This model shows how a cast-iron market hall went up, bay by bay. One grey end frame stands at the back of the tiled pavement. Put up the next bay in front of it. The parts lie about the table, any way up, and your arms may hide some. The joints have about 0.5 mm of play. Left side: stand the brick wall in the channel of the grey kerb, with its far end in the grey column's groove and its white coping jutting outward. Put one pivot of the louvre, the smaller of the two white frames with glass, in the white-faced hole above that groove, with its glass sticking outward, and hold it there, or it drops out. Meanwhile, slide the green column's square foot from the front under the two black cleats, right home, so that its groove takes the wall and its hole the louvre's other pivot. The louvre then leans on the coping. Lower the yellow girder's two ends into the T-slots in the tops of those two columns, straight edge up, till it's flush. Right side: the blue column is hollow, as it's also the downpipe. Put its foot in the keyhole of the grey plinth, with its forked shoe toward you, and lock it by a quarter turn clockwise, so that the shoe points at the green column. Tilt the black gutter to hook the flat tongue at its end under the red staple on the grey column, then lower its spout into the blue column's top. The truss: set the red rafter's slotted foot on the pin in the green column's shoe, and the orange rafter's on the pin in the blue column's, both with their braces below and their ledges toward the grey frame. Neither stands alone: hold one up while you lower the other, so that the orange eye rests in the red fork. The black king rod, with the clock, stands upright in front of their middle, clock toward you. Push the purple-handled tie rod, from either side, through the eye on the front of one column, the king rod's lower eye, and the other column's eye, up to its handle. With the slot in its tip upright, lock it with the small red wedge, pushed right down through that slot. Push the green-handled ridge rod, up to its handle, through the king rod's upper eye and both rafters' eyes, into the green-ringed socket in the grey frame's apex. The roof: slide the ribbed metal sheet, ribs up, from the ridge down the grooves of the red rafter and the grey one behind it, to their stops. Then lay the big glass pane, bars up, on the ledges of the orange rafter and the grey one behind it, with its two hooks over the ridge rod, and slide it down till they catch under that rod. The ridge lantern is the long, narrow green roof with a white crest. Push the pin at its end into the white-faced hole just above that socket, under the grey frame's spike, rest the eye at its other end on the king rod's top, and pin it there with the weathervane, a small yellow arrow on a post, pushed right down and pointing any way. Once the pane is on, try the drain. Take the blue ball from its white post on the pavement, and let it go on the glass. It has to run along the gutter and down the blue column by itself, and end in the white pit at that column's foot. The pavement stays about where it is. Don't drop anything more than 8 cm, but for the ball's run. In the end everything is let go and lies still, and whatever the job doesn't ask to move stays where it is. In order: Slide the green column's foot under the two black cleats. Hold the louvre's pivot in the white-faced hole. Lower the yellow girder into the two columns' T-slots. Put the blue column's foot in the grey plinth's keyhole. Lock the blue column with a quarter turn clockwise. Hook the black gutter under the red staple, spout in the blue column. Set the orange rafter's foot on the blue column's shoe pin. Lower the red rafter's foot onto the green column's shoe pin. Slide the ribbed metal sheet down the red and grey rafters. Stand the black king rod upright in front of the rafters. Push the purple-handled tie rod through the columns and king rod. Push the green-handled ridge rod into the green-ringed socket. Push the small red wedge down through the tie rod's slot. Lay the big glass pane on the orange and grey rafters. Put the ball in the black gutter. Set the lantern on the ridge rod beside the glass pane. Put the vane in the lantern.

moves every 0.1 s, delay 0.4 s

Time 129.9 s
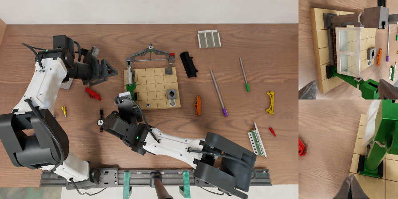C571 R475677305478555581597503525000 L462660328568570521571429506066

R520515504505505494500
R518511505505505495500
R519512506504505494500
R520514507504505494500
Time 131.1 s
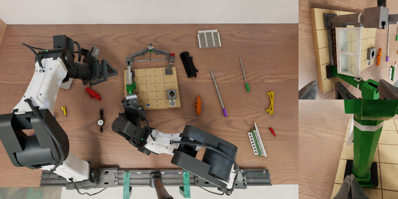C571 R478683310479542589598505520000 L462660328568570521571429506066

R512507501500503495500
R512507501500503495500
R512507501500503495500
R511507501500503495500
R510506501500502496500
R506503500501502497500
R504502500
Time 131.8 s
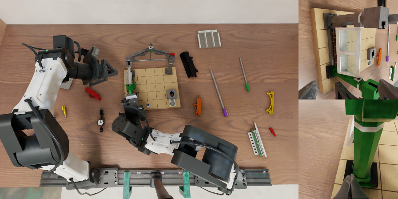C571 R478684310480542589598505520000 L462660328568570521571429506066

R503501500
R502501500
hold
hold
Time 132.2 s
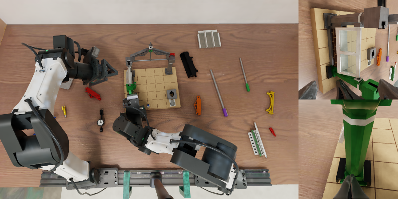C571 R480685311483542589598502518000 L462660328568570521571429506066

hold
R501500502
R501501505500500499500
R501500506
R499499508
R497498509
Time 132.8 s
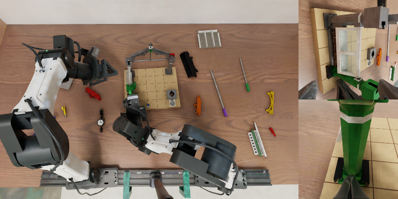C571 R480685311484542589598501518000 L462660328568570521571429506066

R495498508
R493496506
R492494505500498503500
R492494505500498503500
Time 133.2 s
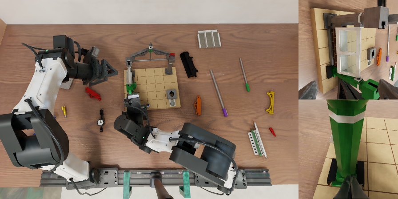C571 R482686312486543589599498517000 L462660328568570521571429506066

R492494505500499503500
R492494504500499504500
R492494505500499504500
R492494505500499504500
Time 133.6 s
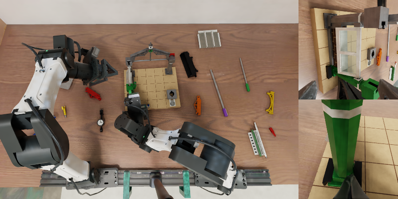C571 R482687313486543589599497517000 L462660328568570521571429506066

R492494505500499504500
R492494505500499504500
R492494504500499504500
R492494504500499503500
R492495504500499503500
R492494503500499503500
R492495504500499503500
R492495504500499503500
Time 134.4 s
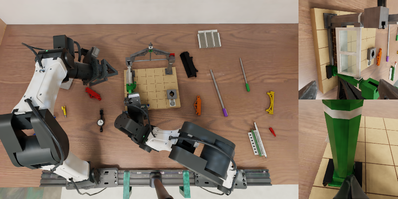C571 R482687313486543589599497517000 L462660328568570521571429506066

R492495504500499503500
R492494504500499503500
R492495503500499503500
R493494504500499503500
R493495503500499503500
R493495504500499503500
R493495505500499503500
R493495505500499503500
R493495505500499503500
R493494505500499503500
R493495505500499503500
R493494505500499503500
R493494505500499503500
R493494505500499503500
R493494505500499503500
R493494505500499503500
R493494505500499503500
R493494505500499503500
R493494505500499503500
R493494505500499503500
R493494505500499503500
R493494505500499503500
R493494500500499503500
R492494496500499503500
R492494492500499503500
R492495488500498503500
R493495486500499503500
R494495485500499503500
R495495483
R498494484
R500494483
R502494484
R503493487
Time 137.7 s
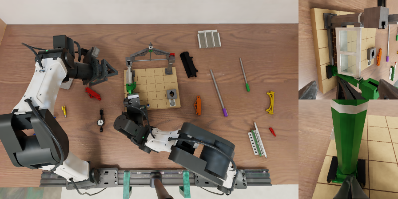C571 R481687311485543589598499518000 L462660328568570521571429506066

R504493489
R505493490
R505493490
R504493490
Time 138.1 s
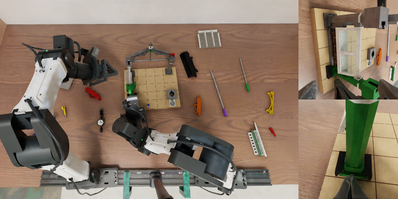C571 R480687309483543589598500518000 L462660328568570521571429506066

R504493490
R504493490
R504493490
R504493490
R503493493
R503496496
R502499498
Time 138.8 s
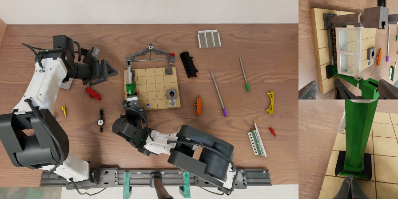C571 R480687309484543589598500518000 L462660328568570521571429506066

R502500498
hold
hold
hold
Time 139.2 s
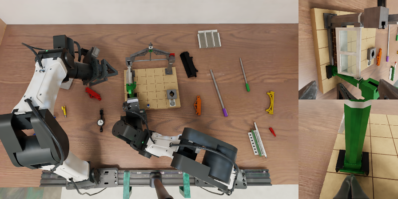C571 R481685307484542589598500518000 L462660328568570521571429506066

hold
hold
hold
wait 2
R507494500499499497540
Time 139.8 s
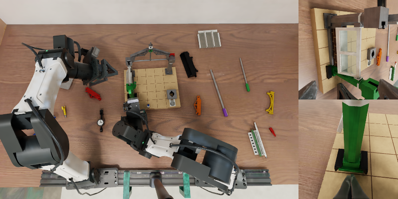C571 R481685307484542589598500518000 L462660328568570521571429506066

R514488501498498494540
R527476498497496489535
R535469496496493484513
R538472495495492483506
R536477496495491484500
R533486494495491485500
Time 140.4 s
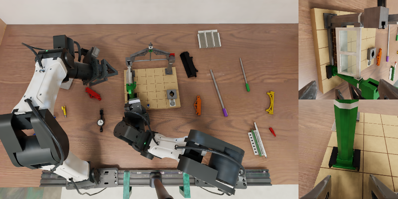C571 R486682305486545588598494519046 L462660328568570521571429506066

R534491492494491485500
R534493490494491485500
R534494491494491486500
R535496500493496487500
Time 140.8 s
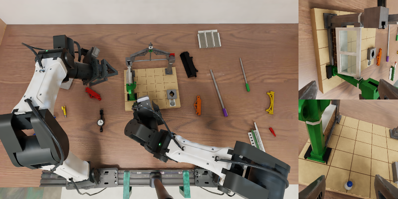C571 R499672302489551585594479525052 L462660328568570521571429506066

R536498509492500488500
R530501513493501491500
R526498520493504494500
R525497525493507496500
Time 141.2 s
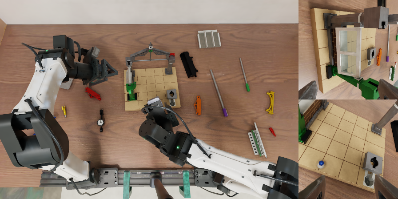C571 R513668298492557582589467532052 L462660328568570521571429506066

R526494531493509497500
R512493525496506499500
R515495523495506499500
R521497524494507499500
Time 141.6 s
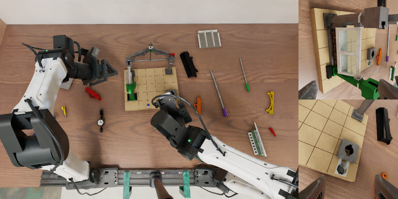C571 R526669302506564577587459527052 L462660328568570521571429506066

R529495529493510499500
R517496523495506500500
R518496521495506500500
R524496521494507500500
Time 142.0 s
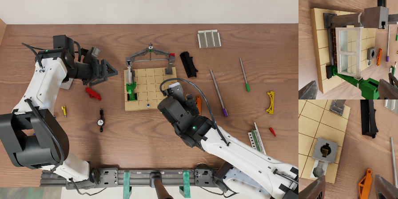C571 R535667309516567572589458519052 L462660328568570521571429506066

R533495524493510500500
R521496520495506501500
R521496518495506501500
R527497517494507501500
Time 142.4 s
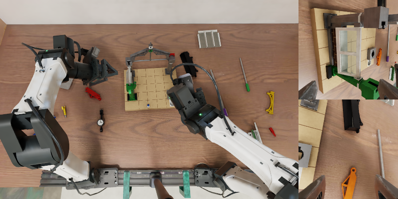C571 R544666314525571566590457511052 L462660328568570521571429506066

R536496519493510501500
R524497516495506502500
R523497515495506503500
R528497513494507503500
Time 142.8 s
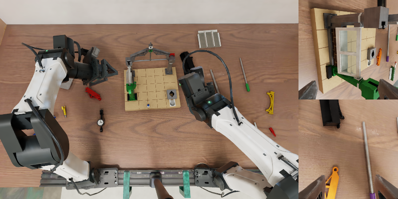C571 R555665317533574559590457503052 L462660328568570521571429506066

R538496514494510503500
R526497513496506502500
R526497510495506503500
R530498508494507503500
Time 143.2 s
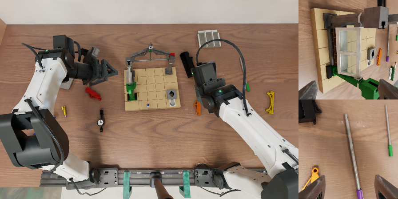C571 R566663319540577550590457495052 L462660328568570521571429506066

R539497508494509504500
R527498509496506504500
R527498507496506504500
R531498504495507505500
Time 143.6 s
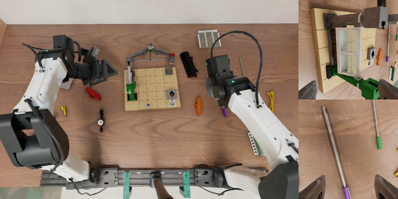C571 R577662319544580541589457487052 L462660328568570521571429506066

R540497502495509505500
R528498505497506504500
R527498503497506504500
R530499500496507505500
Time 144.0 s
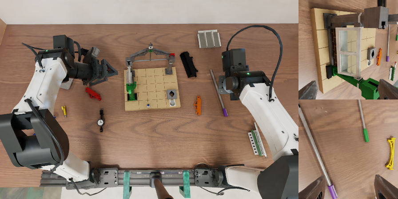C571 R588661318547583531588458480052 L462660328568570521571429506066

R540497497495510506500
R528498501497506505500
R529503504496504507500
R532507504493503510500
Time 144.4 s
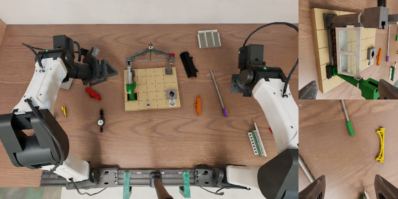C571 R598660315548585522586458472052 L462660328568570521571429506066

R534508505493503510500
R532514509493499512500
R532519513492496515500
R530521514493496515500
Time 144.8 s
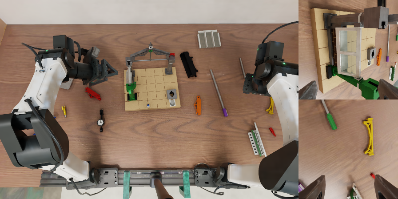C571 R609659313546588512585460466052 L462660328568570521571429506066

R530525512494495517500
R531526510496495518500
R533526509497495518500
R531527506498495518500
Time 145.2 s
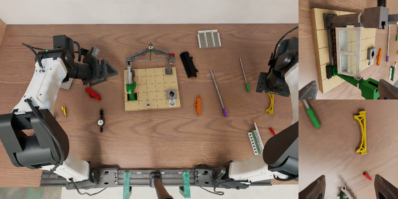C571 R620664313537593501588466466052 L462660328568570521571429506066

R526526506500494517500
R522523505501495515500
R519520505502495513500
R516518506502496512500
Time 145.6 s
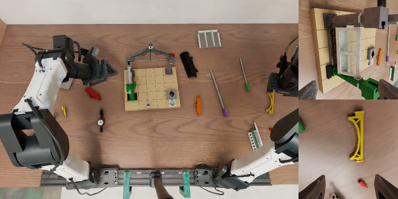C571 R631671313522597494592477469052 L462660328568570521571429506066

R512514506503497509500
R510513506503497508500
R510512505503498508500
R511513504503498508500
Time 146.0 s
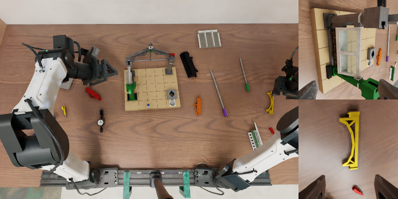C571 R637676312512599492595487471052 L462660328568570521571429506066

R511515503502499508500
R510514503502499508500
R510514504503499507500
R509512504503499506500
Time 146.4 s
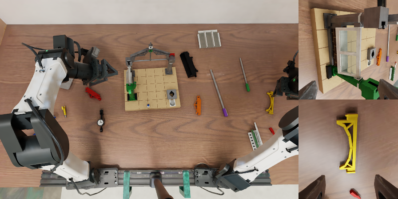C571 R639677312507599493596491472052 L462660328568570521571429506066

R507510504503499505500
R505509505503499505500
R504508505503499505500
R505508505503499504500
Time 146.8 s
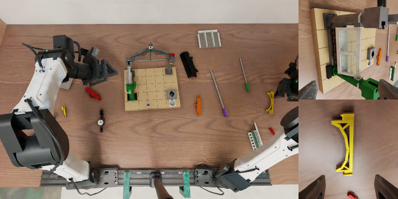C571 R641679311504600492596494472052 L462660328568570521571429506066

R505508504503499504500
R505509504503499504500
R505509504503500504500
R505509504502500504500
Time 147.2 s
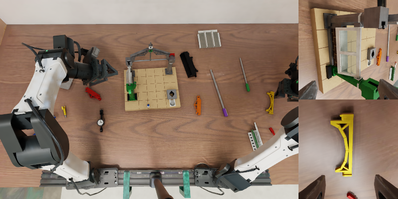C571 R641679311503600493596495472052 L462660328568570521571429506066

R505509503502500504500
R505509504502500504500
R505508504503500504500
R505509504503500504500
R505509504502500504500
R505509504502500504500
R505508504502500504500
R505509504502500504500
R505509504503500504500
R505514504501500504500
R504518503500500505500
R503527502498500506500
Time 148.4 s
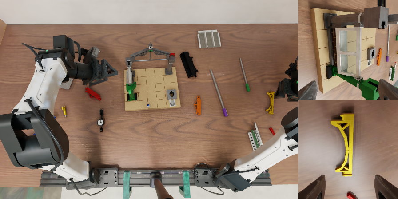C571 R641679311503600493596495473052 L462660328568570521571429506066

R502531502497500505500
R502530502497501505500
R502527502496501505500
R503525502497501504500
R505523503498501503500
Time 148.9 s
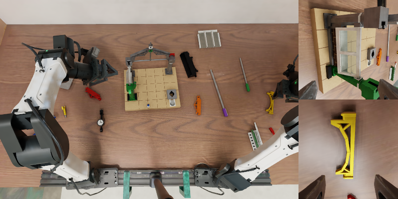C571 R640684311500599490596497473052 L462660328568570521571429506066

R505519503
R505518504499501502500
R504516504
R505517504
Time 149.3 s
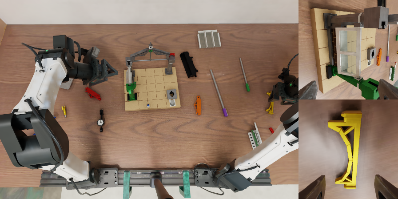C571 R640689310497599485596499473052 L462660328568570521571429506066

R505517505499501501500
R504515504
R504514505
R504511506
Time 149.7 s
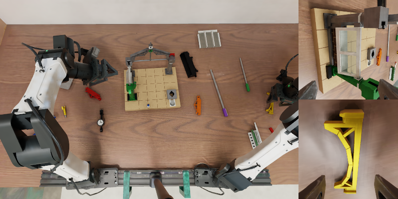C571 R640691309496599483596499472052 L462660328568570521571429506066

R504511506
R504511507
R504511507
R504511507
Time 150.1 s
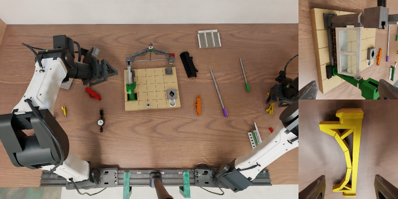C571 R640692309496598482596499472052 L462660328568570521571429506066

R504510507
R503510507
R503510507
R503511506
R503510506
R503510506
R503510506
R503511506
R503511506
R503510506
R503512506
R504513508
R504512507
R503509506
R502508505
R503509506
R503509506
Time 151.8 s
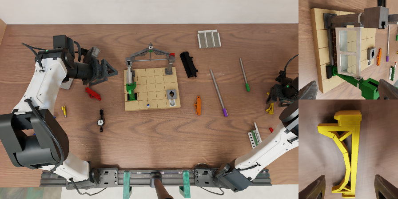C571 R641693309496598482596498472052 L462660328568570521571429506066

R502508505
R502508505
R502509505
R502508505
R502508505
R502509505
R502509505
R502509505
R502508505
R502508505
R502508505
R503508506
R503509506
R503508506
R503508506
R503509506
R503509506
R503509506
R502508505
R502508505
R502508505
R502508505
R502508505
R502508505
R502508505
R502508505
R502507504
R501504503
R501501503
R502501503
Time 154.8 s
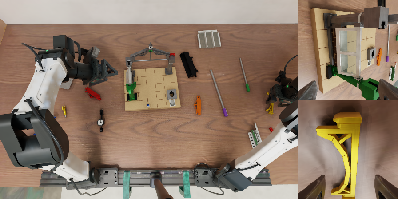C571 R641694310496598481596499472052 L462660328568570521571429506066

R502501503
R502501503
R501502503
R501502503
R501502502
R501502502
R501502502
R501502502
R501502502501500501460
R501501502501500501460
R501501502501500501469
R500501501501500501487
